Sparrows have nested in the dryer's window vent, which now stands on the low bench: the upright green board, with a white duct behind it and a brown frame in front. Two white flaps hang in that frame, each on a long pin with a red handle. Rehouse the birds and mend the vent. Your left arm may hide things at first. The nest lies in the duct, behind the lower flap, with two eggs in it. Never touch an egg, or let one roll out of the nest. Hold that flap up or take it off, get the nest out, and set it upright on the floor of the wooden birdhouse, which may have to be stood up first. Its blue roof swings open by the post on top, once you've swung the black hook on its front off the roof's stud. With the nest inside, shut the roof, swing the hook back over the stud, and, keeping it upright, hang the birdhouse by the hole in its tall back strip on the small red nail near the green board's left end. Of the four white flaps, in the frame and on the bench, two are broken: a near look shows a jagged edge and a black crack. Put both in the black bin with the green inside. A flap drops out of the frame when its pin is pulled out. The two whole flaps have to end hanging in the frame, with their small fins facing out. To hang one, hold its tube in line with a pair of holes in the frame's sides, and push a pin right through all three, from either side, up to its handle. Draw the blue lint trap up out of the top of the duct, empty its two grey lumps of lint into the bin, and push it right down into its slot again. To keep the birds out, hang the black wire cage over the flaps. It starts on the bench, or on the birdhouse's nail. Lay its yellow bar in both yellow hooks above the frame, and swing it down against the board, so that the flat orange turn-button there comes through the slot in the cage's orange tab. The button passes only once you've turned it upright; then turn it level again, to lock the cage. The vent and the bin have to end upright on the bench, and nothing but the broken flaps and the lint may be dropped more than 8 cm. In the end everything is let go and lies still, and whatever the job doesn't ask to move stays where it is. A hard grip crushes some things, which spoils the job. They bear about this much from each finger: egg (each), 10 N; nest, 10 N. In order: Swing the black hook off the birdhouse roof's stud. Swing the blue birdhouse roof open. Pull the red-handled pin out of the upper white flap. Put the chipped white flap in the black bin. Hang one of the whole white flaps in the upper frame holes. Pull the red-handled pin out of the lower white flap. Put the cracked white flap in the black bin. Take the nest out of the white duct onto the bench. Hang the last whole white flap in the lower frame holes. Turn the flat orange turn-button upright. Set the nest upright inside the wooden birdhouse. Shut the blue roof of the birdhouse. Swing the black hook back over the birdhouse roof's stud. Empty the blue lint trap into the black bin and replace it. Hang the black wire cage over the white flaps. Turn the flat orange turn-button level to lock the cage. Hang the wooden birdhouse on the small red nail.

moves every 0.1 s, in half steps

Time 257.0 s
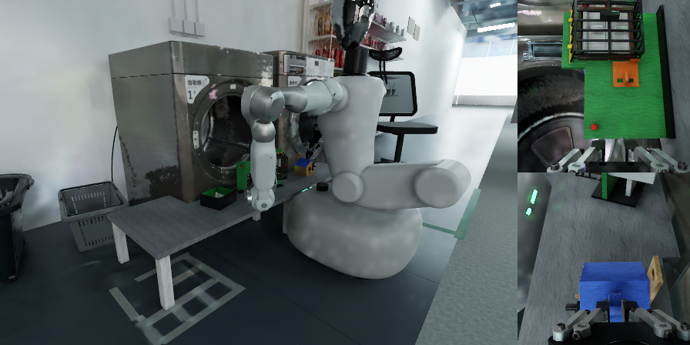C517 R579605674459580456426499567016e676496671 L485598556481506598502600494020e501507455

L466490438490516500500
L469490443492516500500
L479496463494510501500
L484498468494508501500
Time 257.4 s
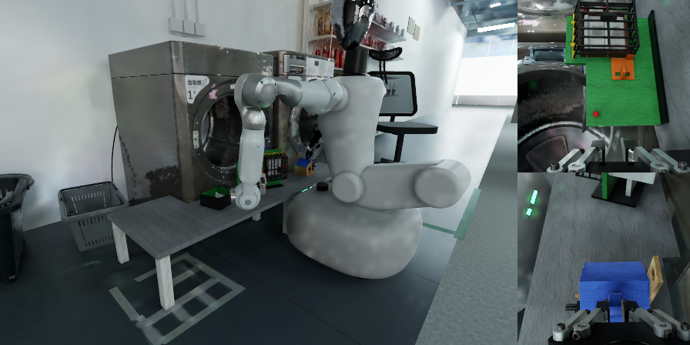C517 R579605674459580456426500567016e676496671 L479595547489510599502600490020e496498460

L488496469496508499500
L486496470496508501500
L488496477496506499500
L492498480
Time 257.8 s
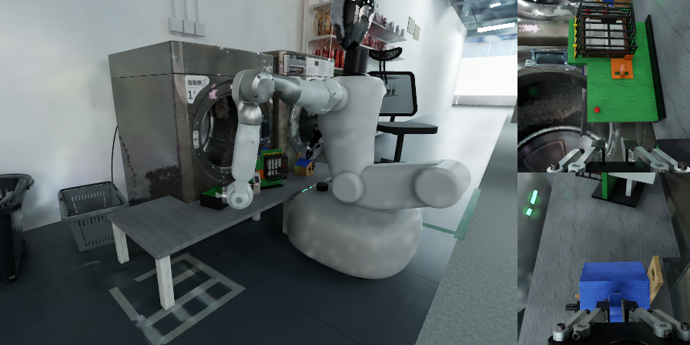C517 R579605674459580456426500567016e676496671 L476594542493512599502599488020e495495462

L493500482498504500500
L495500485e506498493
L495498487498504502500
L489490494
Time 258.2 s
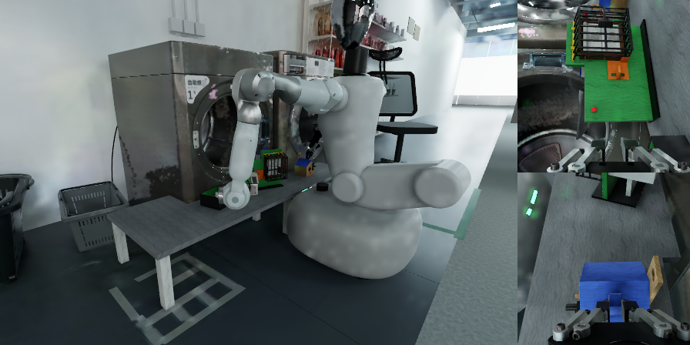C517 R579605674459580456426500567016e676496671 L475594539496513599502599487020e495495462

L489492496
L497498495
hold
hold
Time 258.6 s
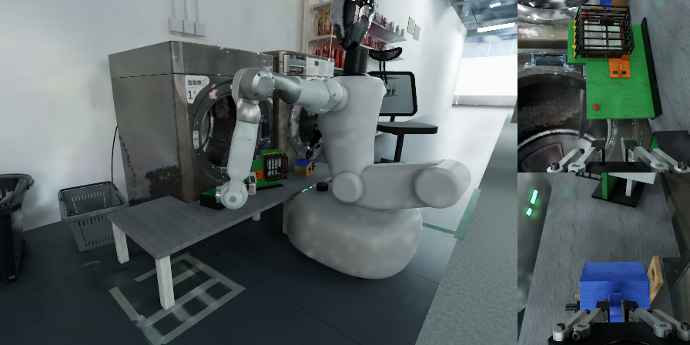C517 R579605674459580456426500567016e676496671 L474593538496513599502599487020e495494462

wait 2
R498482498
R499462496
R492460468502492502490
R489468443502488502490
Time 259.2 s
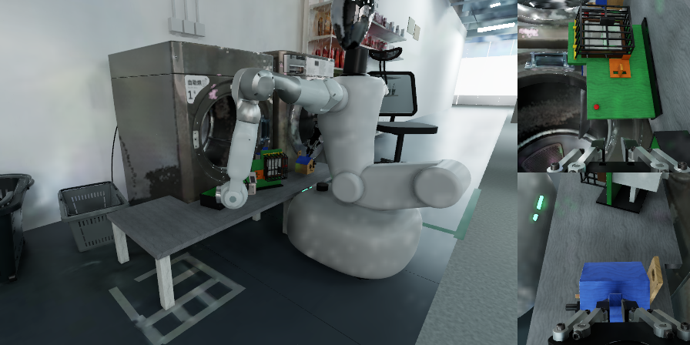C517 R579600670461580455425500566016e679496669 L474593538496513599502599487020e495494462

R491476437500488502490
R491478437500490502490e519512490
R491480433500488502490e518514492
R489478436499488504490
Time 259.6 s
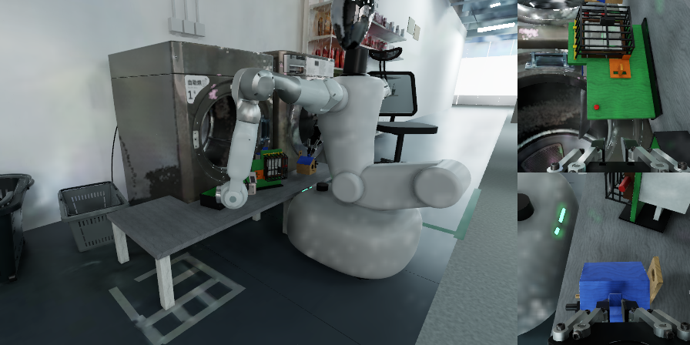C517 R578597657465580452420501560016e682498668 L475593538496513599502599487020e495494462

R488478438502490502490
R491480433502488502490
R489480436499488504490
R490482439500490502490
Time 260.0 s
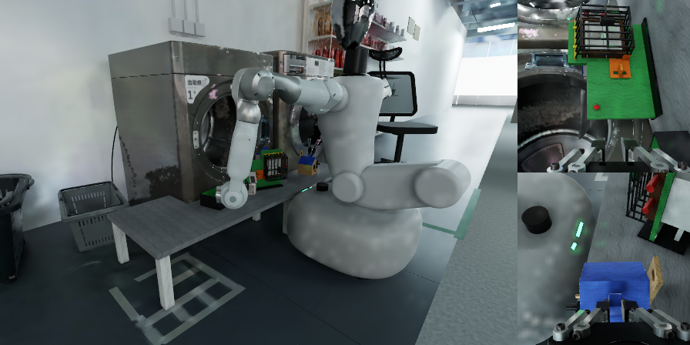C517 R578594644468580449416501554016e683498667 L475593538496513599502599487020e495494462

R490480432502488502490
R489480436502488502490
R489480436502488502490
R488480432502488502490e490506508
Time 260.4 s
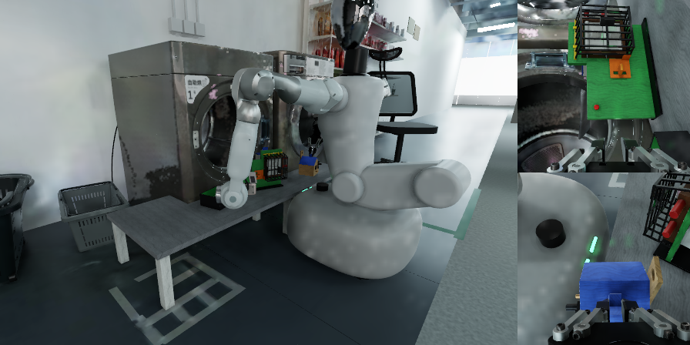C517 R576591631472580447412500548016e681497668 L475593538496513599502599487020e495494462

R489480434500488502490e488508508
R482480437500492502490
R475482434502494502490
R481486435500492502490
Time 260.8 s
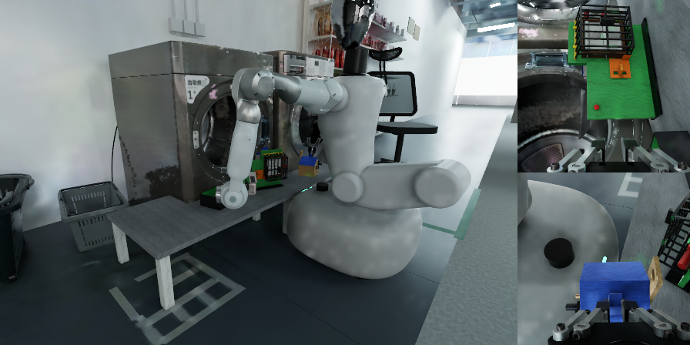C517 R573588619474580446410500544016e677497670 L475593538496513599502599487020e495494462

R479488436500494502490
R470490437
R472488439
R467492442500498500490e450508522
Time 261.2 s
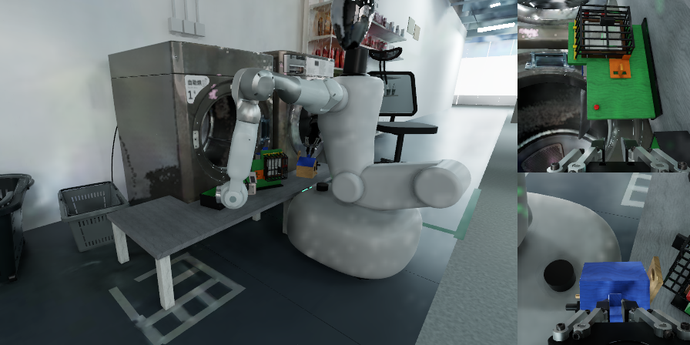C517 R569586609474580446410500543016e670495674 L475593538496513599502599487020e495494462

R459494440502502500490e444514523
R458488444501502504490
R458490446501502504490
R455494444500504502490
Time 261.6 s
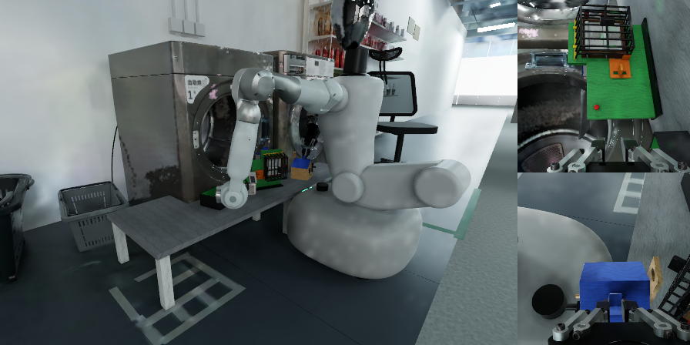C517 R561586599472580447412500548016e660497678 L475593538496513599502599487020e495494462

R458494446500502502490
R458494448500504502490
R455494444502506502490
R460494447502502502490e415488507
